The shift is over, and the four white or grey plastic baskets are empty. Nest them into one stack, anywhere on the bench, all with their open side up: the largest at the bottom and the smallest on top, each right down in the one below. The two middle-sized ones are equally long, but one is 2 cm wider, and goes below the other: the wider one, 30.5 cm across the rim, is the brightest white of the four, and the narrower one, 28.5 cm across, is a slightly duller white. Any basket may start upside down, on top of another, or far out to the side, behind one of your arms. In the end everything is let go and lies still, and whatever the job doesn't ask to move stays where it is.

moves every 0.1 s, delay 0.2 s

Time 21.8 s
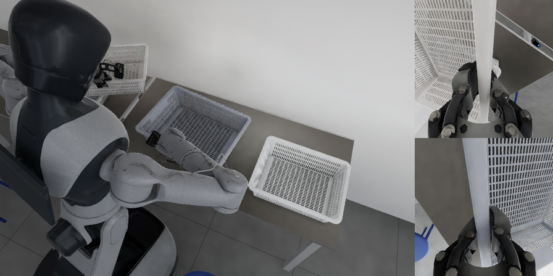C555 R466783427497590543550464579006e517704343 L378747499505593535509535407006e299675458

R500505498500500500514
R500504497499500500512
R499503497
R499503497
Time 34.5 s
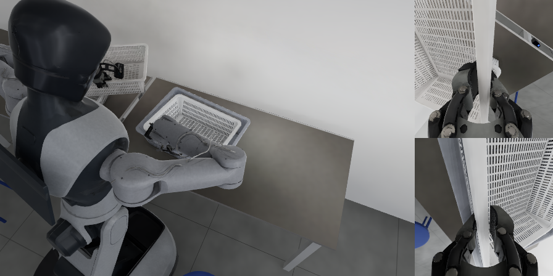C555 R467775431508593536549465580015e517694358 L378747499505593535509535407006e299675458

hold
R499500499500500500506
R499500499500500500506
R500497499500500500512
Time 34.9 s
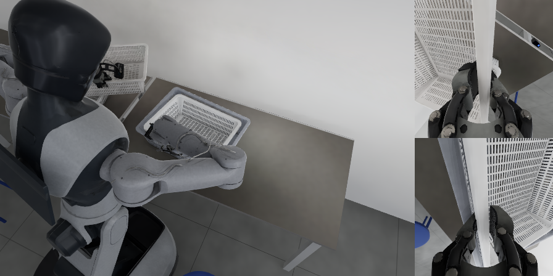C555 R467775431508593536549465580016e518694358 L378747499505593535509535407006e299675458

R500494499500500500509
R500488500500500500514
R500482501500500500510
R501487502501500499506
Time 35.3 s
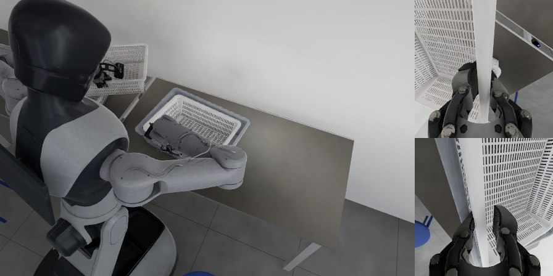C555 R466773430507593535549466580030e518693358 L378747499505593535509535407006e299675458

R501494502e501493502
Re500495502
hold
hold
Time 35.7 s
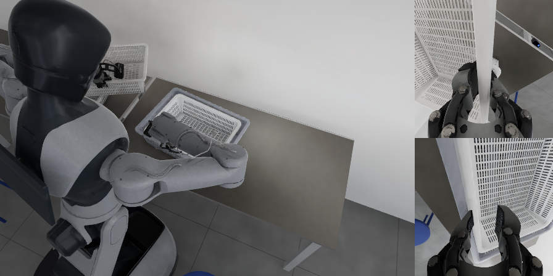C555 R467769431508593536549465580036e518691358 L378747499505593535509535407006e299675458

hold
R501485492501501501512 L521499487500504500495
R503471483501503502512 L542498474500508500495
R518468484505507505511 L557498465500512499495
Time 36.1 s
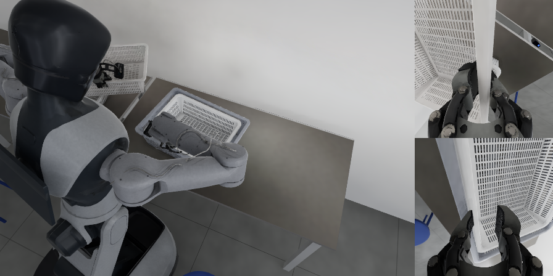C555 R466768429508593536549466580040e519689355 L379747498504593536509535407006e302677461

R530473488507510507505 L555497466500511499495
R547482490509515508496 L554498465500511499495
R556487494511518510500 L554498464500511500495
R564491494511520511493 L553499463500511500495
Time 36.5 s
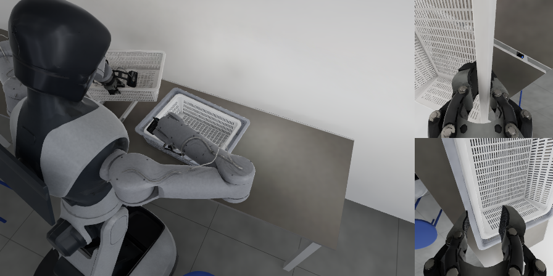C555 R475757424503590543562464570049e521686337 L401746485510593535496535406006e317682471

R565492493511520511500 L551498466501511500495
R565493492510520511494 L550499465501511500495
R564493491510520511500 L550500464500511501495e564487510
R564492492511520511500 L550500463500510501495e564489504
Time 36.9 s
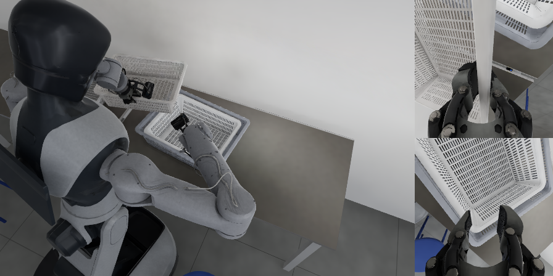C555 R495754423501583555580466549042e518684316 L419746472515593533484535408006e336682479

R563493492511520511500 L550500464501510500495
R564493492510519511500 L548501461501510500495
R563493492510519511500 L547502460500510500495
R563492493511519511500 L547503460500510500495e557490484
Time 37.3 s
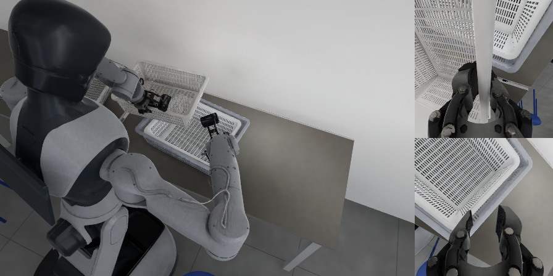C555 R521750422504573569596478518039e512683303 L441747455519593530470535411006e364678479

R562492492511519511500 L547503460500510500495e556487479
R562493492511519511500 L547503461502510500495
R561494492510518511500 L547504460501510500495
R537498494505511506500 L527503475500506501495
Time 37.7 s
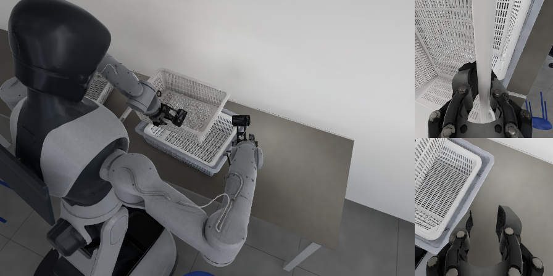C555 R546746420512561578599494489039e511682301 L460748439523593528458535416006e384677473

R513501498501503501500 L508501491e510495493
Le502494499
hold
hold
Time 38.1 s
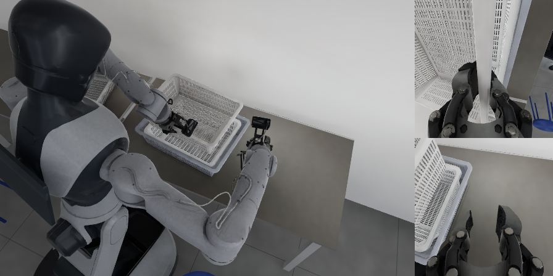C555 R555745419516558580598500480039e511682301 L467748433524593526454535418006e393677468

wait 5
L501508500
L501516500
L499531500e505501496
L499541500e507504494
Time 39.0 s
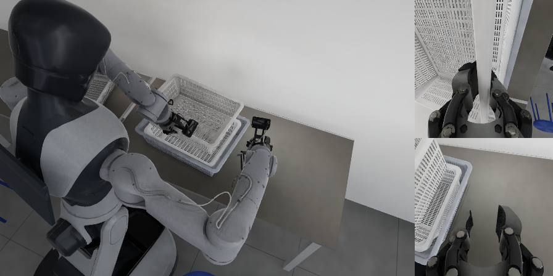C555 R555745419516558580598500480039e511682301 L467751433524593527454535419006e394677467

L497542502
L498539501
L498535499
L499532499
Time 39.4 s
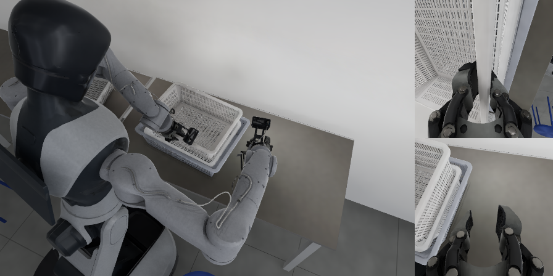C555 R555745419516558580598500480039e511682301 L467767433524593527454535419006e396680465

L499525500e506507494
L499520500e506504494
L499510501501500500514
L499503500
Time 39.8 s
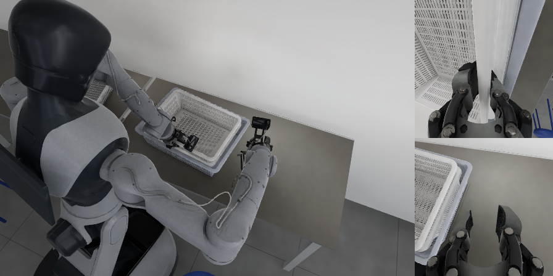C555 R555745419516558580598500480039e511682301 L467777433524593526454535419006e397685463

L499501498
L497502497499500501492
L497503497499500501491
L497502498500500501495
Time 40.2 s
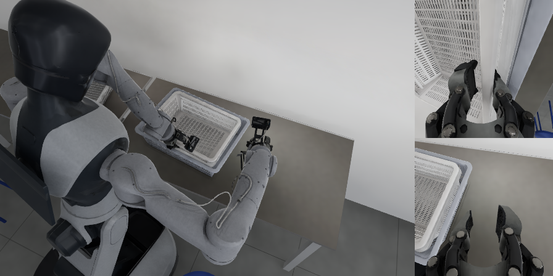C555 R555745419516558580598500480039e511682301 L468777434525593527454536419014e398685463

L499501499
hold
hold
L499499500500500500506
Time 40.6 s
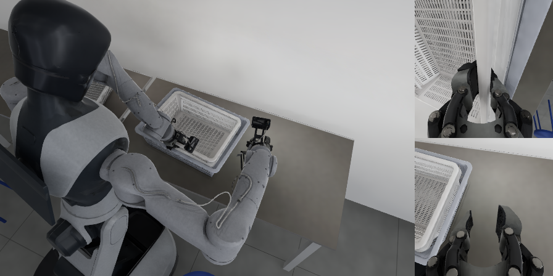C555 R555745419516558580598500480039e511682301 L468778433524593527454536419008e398685463

L499497499500500500506
L498494498500500501514
L498492498499500501511
L498488497499500500521
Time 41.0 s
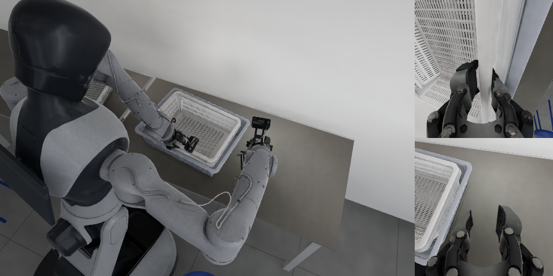C555 R555745419516558580598500480039e511682301 L467777433524593528454536419016e398684463

L496486496500500500516
L498491497500500500510
L500497499e501493500
L501498501e501494500
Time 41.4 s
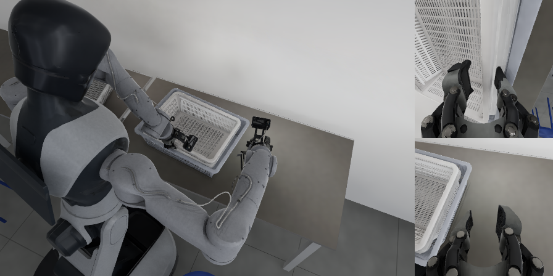C555 R555745419516558580598500480039e511682301 L466773431523593527453535419037e398682463

L501498502
hold
hold
hold
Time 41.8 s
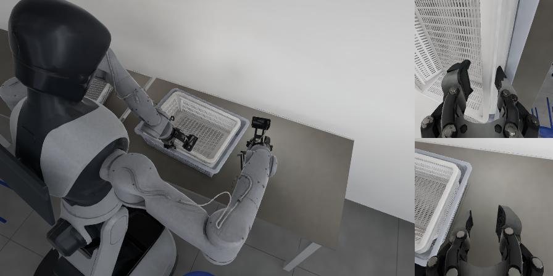C555 R555745419516558580598500480039e511682301 L466773432523593527454535419037e398680464

L493484500499498500514
L485468500499496500514
L480468513497491501519
L476477526496487503512
L471488544495481503513e466485522
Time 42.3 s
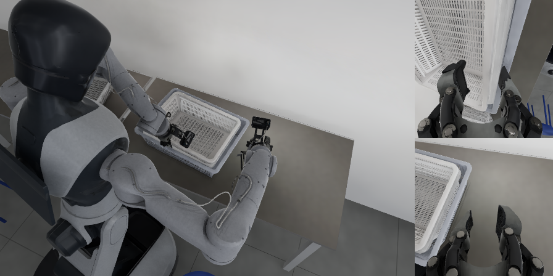C555 R555745419516558580598500480039e511682301 L461764433521594526459533415054e393676467

L468494551494479502508e460487523
L464498557495477502511
L462499555495477501507
L461500553496477500510
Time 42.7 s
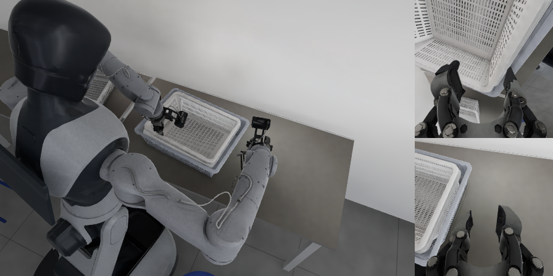C555 R555745419516558580598500480039e511682301 L448761452510597523484524404069e378672475

L460501552497477499507
L457502550498477499509
L455503549499477499506
L454503547501477498505
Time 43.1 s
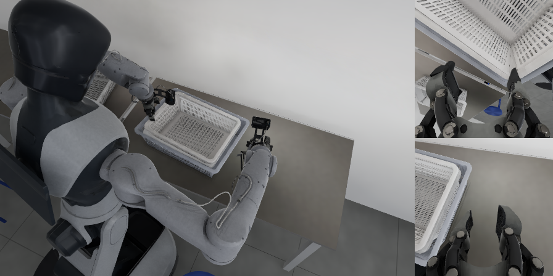C555 R555745419516558580598500480039e511682301 L432761473503598521516520403080e358672480

L453503546503477498500
L451503545504477499500
L451503544505477500500
L450503543506477500500
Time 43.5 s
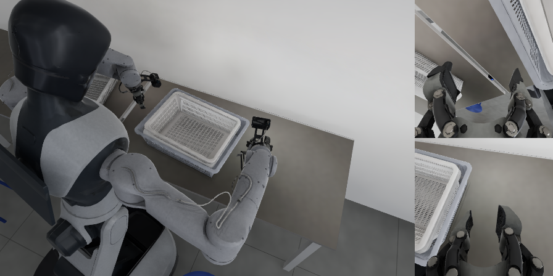C555 R555745419516558580598500480039e511682301 L413761492498597525547523415085e341672480

L449502544507477500500
L448502543507477501500
L448502542507476502500
L447502541507476503500
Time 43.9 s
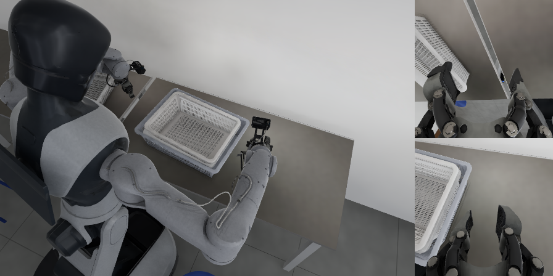C555 R555745419516558580598500480039e511682301 L393762509489594532571530437085e329672477

L446502541508477504500
L446501541508477504500e488508495
L446501540507477504500e491510496
L467501523504485502500
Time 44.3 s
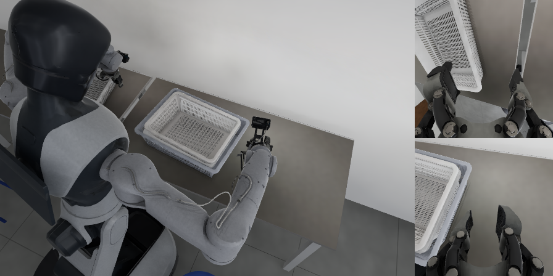C555 R555745419516558580598500480039e511682301 L375762524475590536585538463085e323673475

L489501507501495501500
hold
hold
hold
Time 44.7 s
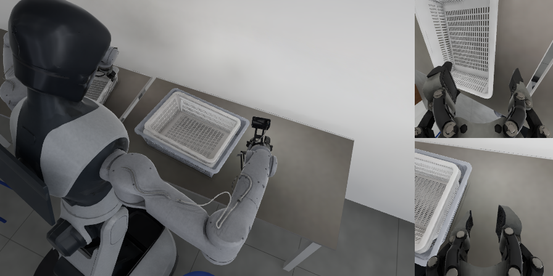C555 R555745419516558580598500480039e511682301 L364763531466587535588542479085e321675475

hold
L499506501498499500495
L497513501496498501495
L494526501491496503484
L493535501487494503486
L489540502488494503482
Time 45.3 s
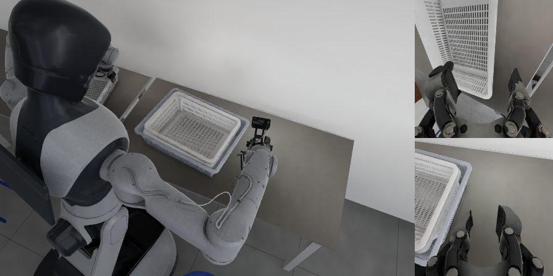C555 R555745419516558580598500480039e511682301 L363768532464589528588542478076e325678476

L487541503490494504489
L486537502494496503492
L488532502497498501500
L488526502
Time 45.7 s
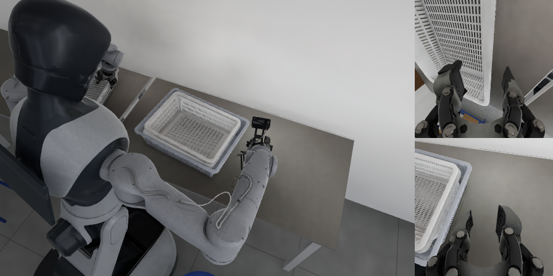C555 R555745419516558580598500480039e511682301 L359783533459590512588543479058e334685478

L490521502
L495512501500500500460
L498504500500500500460
L501500500500500500460
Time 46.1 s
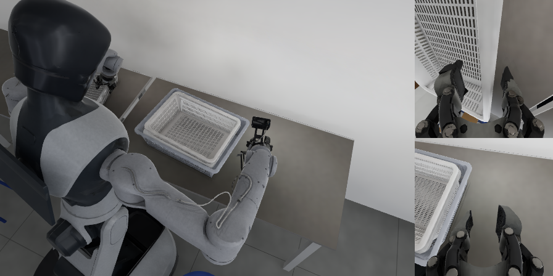C555 R555745419516558580598500480039e511682301 L354792534459590511588543479044e336690478

L501500500500500500476
L500500500500500500489
L500500500500500500494
L500500500500500500494
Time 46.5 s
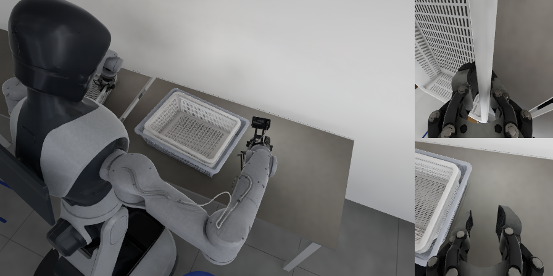C555 R555745419516558580598500480039e511682301 L355792534459591511588543479007e336690478

L500500500500500500494
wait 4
L504486499
L507473497500502500494
L519465494501506500494
L528464488501509500494
L541467481500513499494
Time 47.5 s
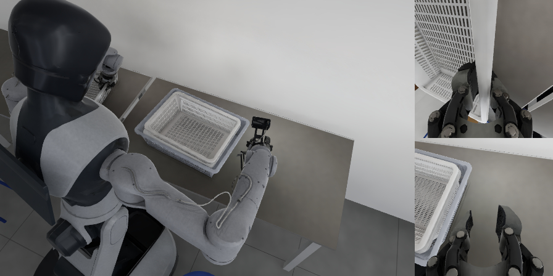C555 R555745419516558580598500480039e511682301 L358784532459590512587543476007e335685478

L546469479500514499494
L549472477500515500494
L551473476501517500494
L551473475501517500494
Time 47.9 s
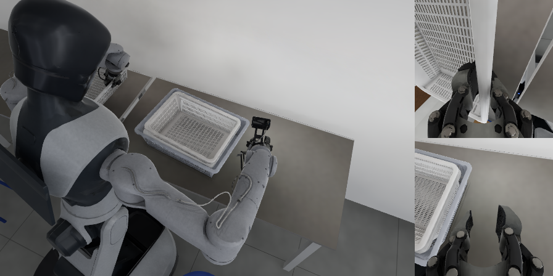C555 R555745419516558580598500480039e511682301 L375771523462591519581542460007e337678479

L550474474500517500494
L550475473500518500494e528477502
L550476471501518499494e530475501
L549477470501519500494
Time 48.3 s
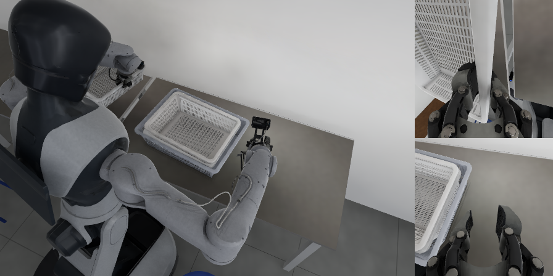C555 R555745419516558580598500480039e511682301 L393763514467591526571542444007e344673481

L549478469501519500494
L548481466501520500494
L549481465501521499494
L547484462500521500494e535481491
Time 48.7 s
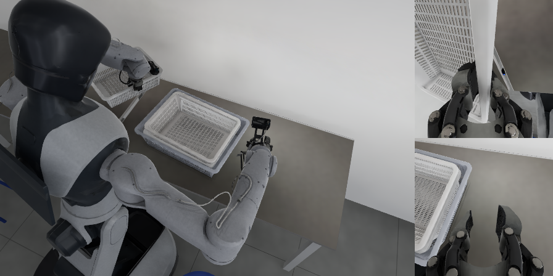C555 R555745419516558580598500480039e511682301 L415754500476590535552543426007e358665480

L547485460500521500494e537479489
L544488459501522500494
L542490457501523499494
L542493454500524499494
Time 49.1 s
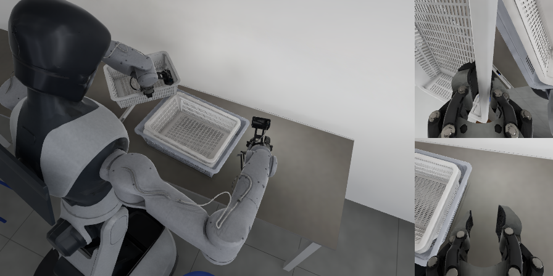C555 R555745419516558580598500480039e511682301 L433748484487591540528542414007e371659476

L542494453500524499494e535487481
L540497452501524500494e536487478
L538498453502524500494
L537502452501524500494
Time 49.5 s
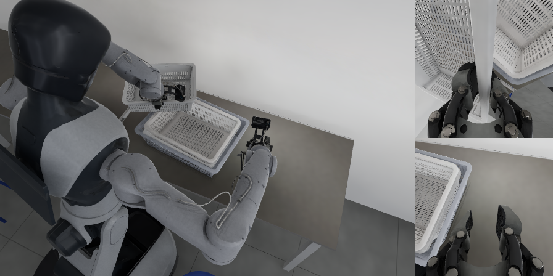C555 R555745419516558580598500480039e511682301 L450747464501591542497542409007e384657470

L538503451500525499494
L537505450500525499494
L538506451500525499494e528501474
L523503471500515499494e517498483
